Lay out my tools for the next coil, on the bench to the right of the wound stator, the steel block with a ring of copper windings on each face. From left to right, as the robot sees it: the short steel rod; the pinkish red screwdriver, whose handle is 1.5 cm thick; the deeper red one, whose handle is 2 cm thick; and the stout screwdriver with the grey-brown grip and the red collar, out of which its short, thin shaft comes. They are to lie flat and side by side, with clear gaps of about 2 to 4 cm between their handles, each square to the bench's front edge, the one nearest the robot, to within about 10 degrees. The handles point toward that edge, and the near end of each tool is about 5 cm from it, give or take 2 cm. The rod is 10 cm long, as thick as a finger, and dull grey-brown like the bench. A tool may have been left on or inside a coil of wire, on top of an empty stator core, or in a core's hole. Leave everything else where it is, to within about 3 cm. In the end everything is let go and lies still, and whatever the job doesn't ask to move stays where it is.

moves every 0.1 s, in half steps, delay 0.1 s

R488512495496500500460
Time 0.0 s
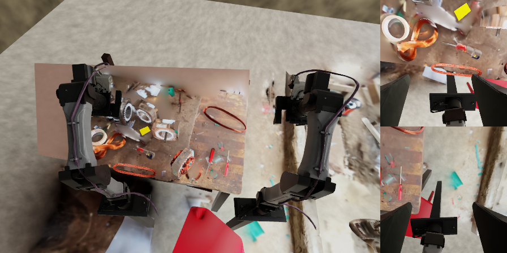C558 R597667362503587549600499495087 L419668369499587548600502497087

R475524489492502502460
R459542482488504503469
R447546476488508503491
R451538474490510500495
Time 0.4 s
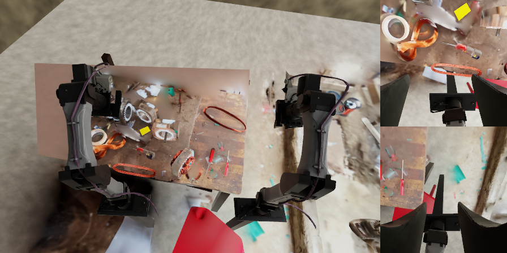C558 R593673361500591542600501497042 L419668369499587548600502497087

R453538474492512500500
R451542476490514500500
R447548472488514501500
R463534480492514500500
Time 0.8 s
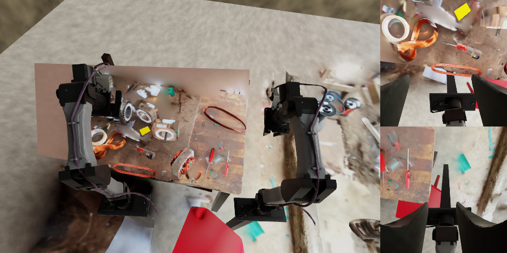C558 R583682357500594533600502495040 L419668369499587548600502497087

R463534480494514500500
R457538480494514500500
R447548474490512500500
R461534482492512500500
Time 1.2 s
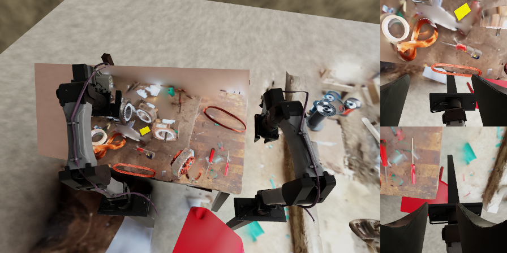C558 R575690353500597525600502492040 L419668369499587548600502497087

R461536484492514500500
R457544484492514500500
R447556476488514501500
R461542484490512498500
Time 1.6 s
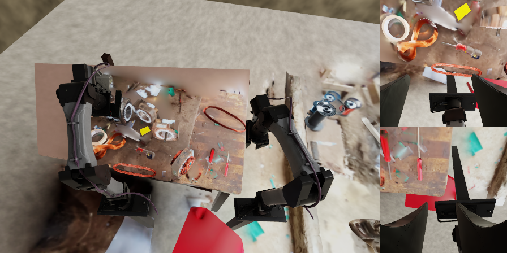C558 R568698349500598518599502489040 L419668369499587548600502497087

R461544486490512498500
R457554486488512499500
R449564478484512499500
R461550484488512499500
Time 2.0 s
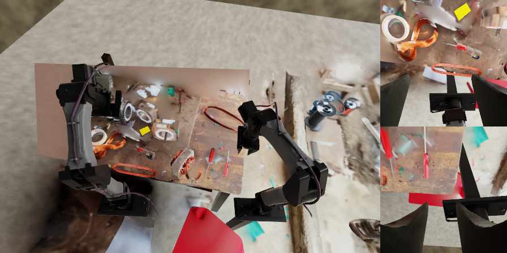C558 R561706346500599511599501486040 L419668369499587548600502497087

R463552486490512500500
R459558486490510502500
R457568480486508503500
R465556480488508503500
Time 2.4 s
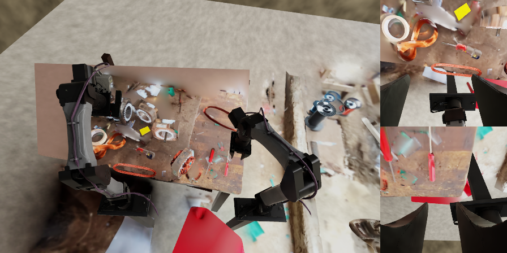C558 R555716344501600505599500483040 L419668369499587548600502497087

R473548485492506502500
R480542491496506502500
R484542491496504502500
R488536491494504500500
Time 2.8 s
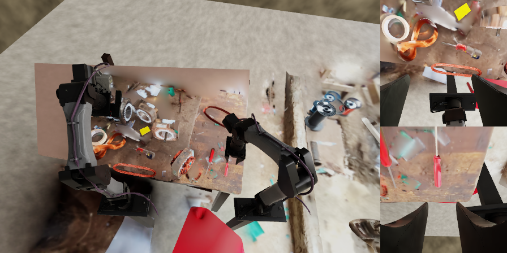C558 R552725343501600502598500481040 L419668369499587548600502497087

R490530492
R490526494
R490522492
R490520492
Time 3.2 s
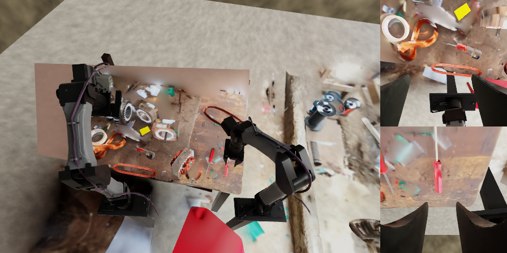C558 R551729342501600500598499480040 L419668369499587548600502497087

R490520494
R490520494
R492516494
R492508494
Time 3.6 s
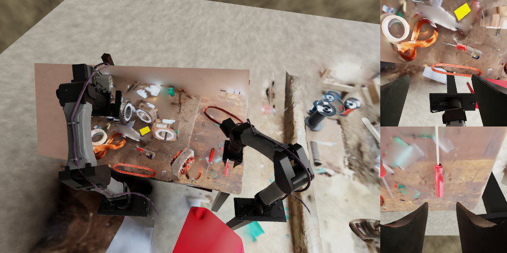C558 R551732342501600500598499480040 L419668369499587548600502497087

R494504496
R492504496
R492504496
R494504496
R496504496
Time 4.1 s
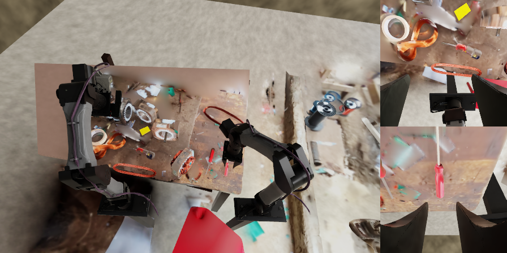C558 R550733341501600500598499480040 L419668369499587548600502497087

R496502498
hold
hold
hold
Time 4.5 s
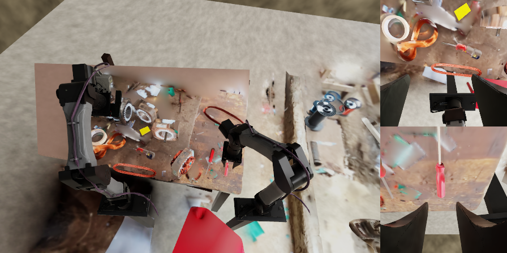C558 R550733341501600499598499479040 L419668369499587548600502497087

hold
R498516502
R496532504
R500546498
R502548496
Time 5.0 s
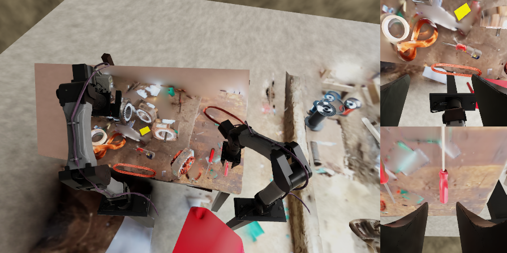C558 R549738342500600501598500479040 L419668369499587548600502497087

R502540494
R502532496
R502522496
R502514498
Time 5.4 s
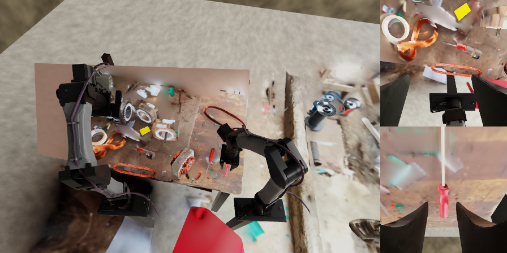C558 R549743342500600500598500479040 L419668369499587548600502497087

R502508496498498498494
R502504498500498498494
hold
hold
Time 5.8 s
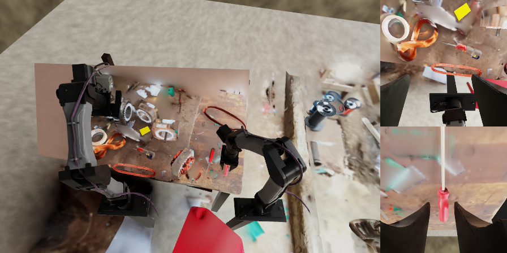C558 R549745342501600500598499480034 L419668369499587548600502497087

hold
hold
R504500500500500500493
R502500500500500500493
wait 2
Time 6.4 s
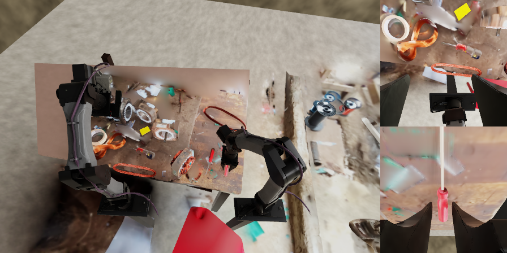C558 R549745341501600499598499480028 L419668369499587548600502497087

hold
hold
R502498502500500500473
R502498502500500500473
R502498502500500500488
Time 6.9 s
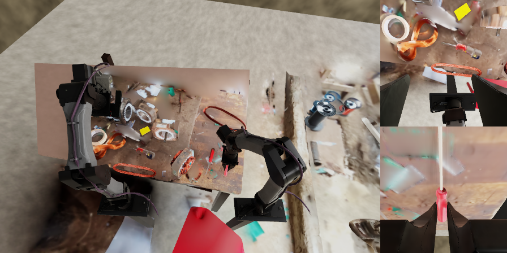C558 R549745341501600499598499480013 L419668369499587548600502497087

R500498502500500500488
R500498502500500500488
R500490504504500502490
R498480506506500504490
R496462506510500506490
R494444508512500507490
R496432508510500506490
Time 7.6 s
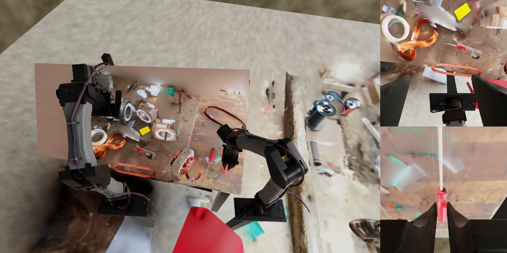C558 R549743341499600501598501480014 L419668369499587548600502497087

R495426512508500504490
R489442519508500506490
R487462521510500506490
R491478514508500504490
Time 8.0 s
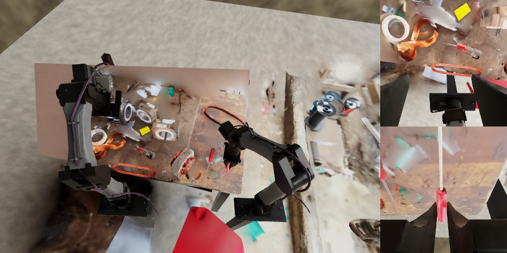C558 R549735341499600502598502480014 L419668369499587548600502497087

R495480512506500504490
R495480512506500504490
R495480512506500504490
R492484510506500504490
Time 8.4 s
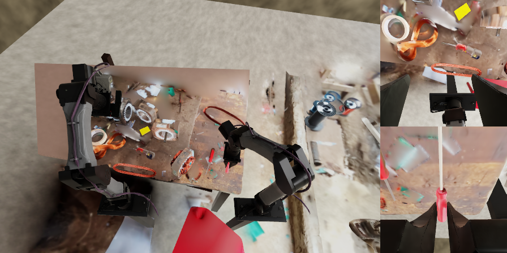C558 R549734342498600503598502480014 L419668369499587548600502497087

R496488508
R498494502
R500498502
hold
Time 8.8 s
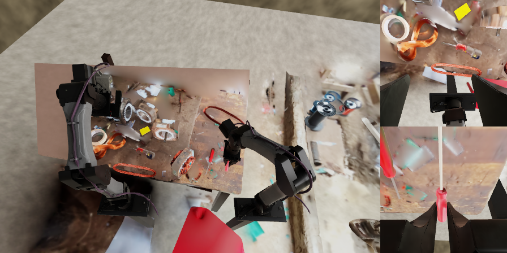C558 R548732343497600506598504480014 L419668369499587548600502497087

hold
R486494495
R472490491496500500490
R447496482494502502490
R429508477492506502490
R447516476490508500490
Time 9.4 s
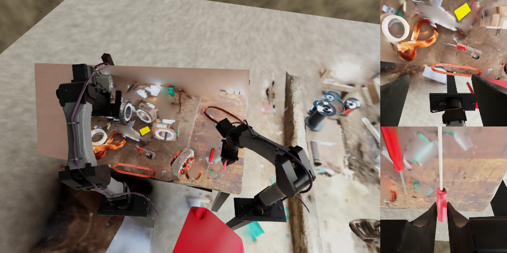C558 R543730342496600506598505482014 L419668369499587548600502497087

R459534478490510500490
R465544484492510500490
R467552481490508500490
R479548477488508497490
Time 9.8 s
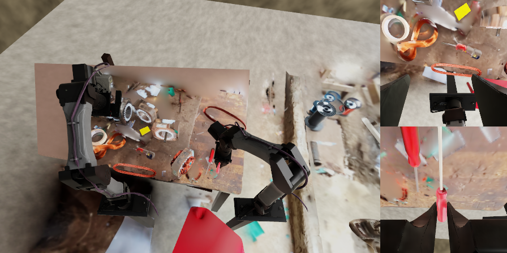C558 R536732340495600505598506480014 L419668369499587548600502497087

R493548476488506497490
R499548478490504496490
R503550478490504494490
R507550474490502494490
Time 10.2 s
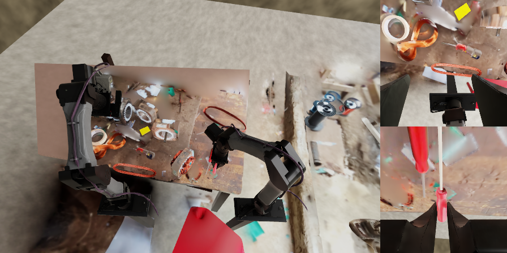C558 R533736341494600505597507478014 L419668369499587548600502497087

R507548474490502494490
R509546474490502494490
R509546476490502494490
R509542474490502494490
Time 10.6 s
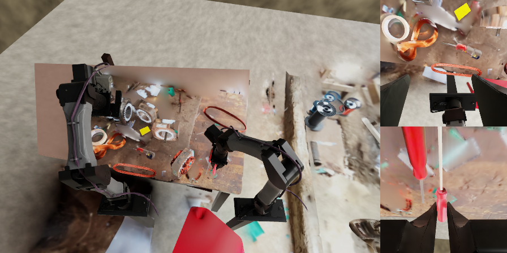C558 R533739341494600505597507478014 L419668369499587548600502497087

R509536474490502494490
R509532476490502494490
R507530476490502494490
R507530476490502494490
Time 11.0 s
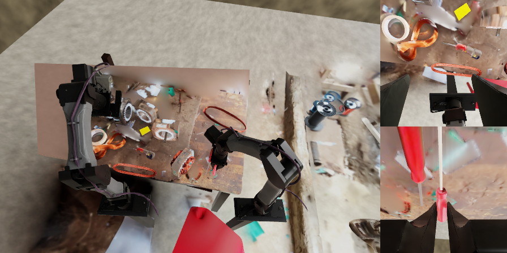C558 R533741340494600504597507478014 L419668369499587548600502497087

R507522480492502496490
R503510488
R500504496
hold
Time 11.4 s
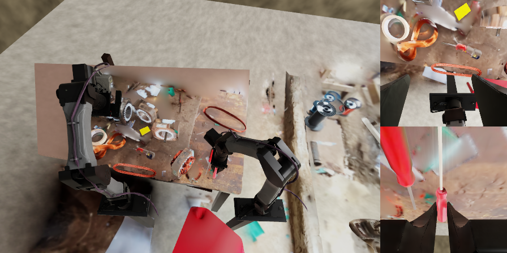C558 R534744338496600500597504477014 L419668369499587548600502497087

hold
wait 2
R500500500500498500514
R500500500500498500505
hold
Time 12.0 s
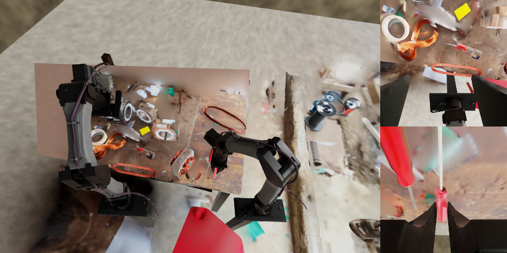C558 R534744337496600500597504477018 L419668369499587548600502497087

R500500500500500500495
hold
hold
hold
R500500500500500500511
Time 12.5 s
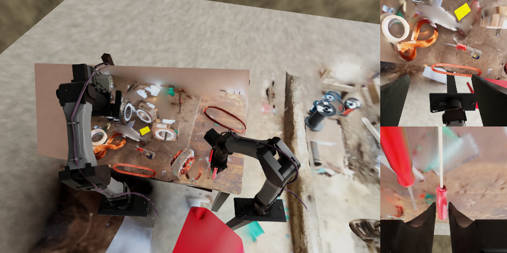C558 R534744337496600500597504477018 L419668369499587548600502497087

R500500500500500500511
R500500500500500500507
hold
hold
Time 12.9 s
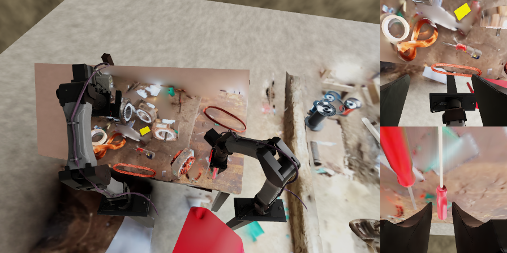C558 R534744337496600500597504477028 L419668369499587548600502497087

hold
R498486504504500504500
R494470508510500508500
R489444513519500515500
R485418519525500521500
R485414527519500517509
R489424531508500510509
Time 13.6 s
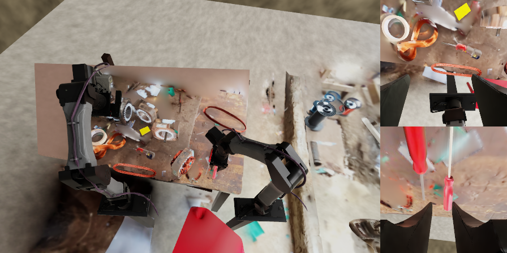C558 R533736339488599509597513478032 L419668369499587548600502497087

R489444557492500502506
R486458579484500499500
R493478566486500499500
R497488556486498499500
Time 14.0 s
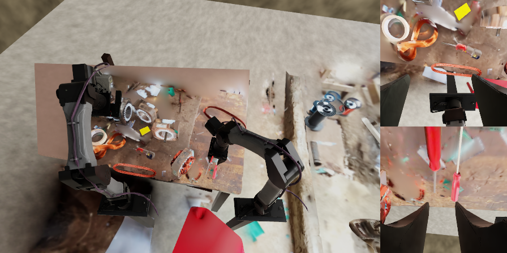C558 R531731346491600502597509476037 L419668369499587548600502497087

R496484552486496499500
R495488560486498499500
R498490554488498499500
R500494542492498500500
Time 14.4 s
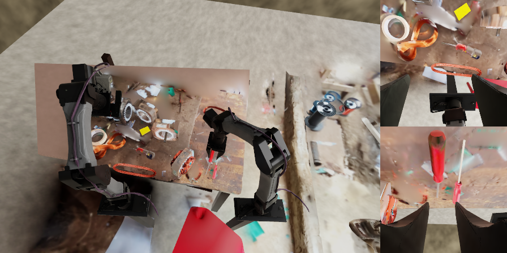C558 R531731352495599491597502476037 L419668369499587548600502497087

R500496536
R501498530498500502500
R503498528496500500500
R503500528
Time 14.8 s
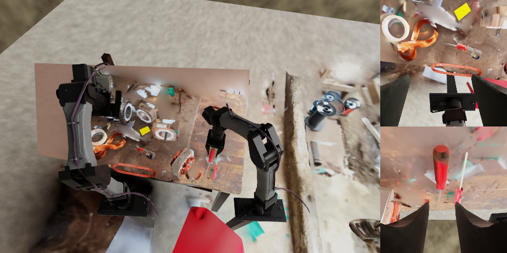C558 R530733356496599487597500476037 L419668369499587548600502497087

R503500528496500500500
R503496524
R503492522
R503488518
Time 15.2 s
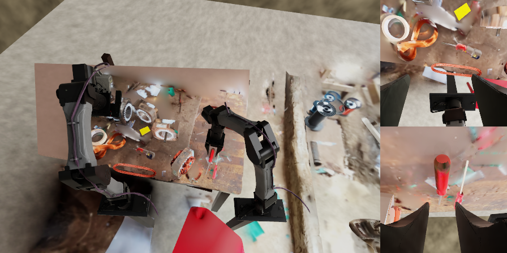C558 R530735357498599483597498477037 L419668369499587548600502497087

R503486518
R503488518
R503492514
R502496506
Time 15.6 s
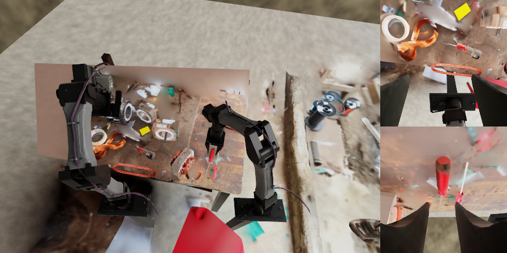C558 R530734359497599484597499476037 L419668369499587548600502497087

hold
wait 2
R500516500500502500500
R500532500500504500500
R502532496
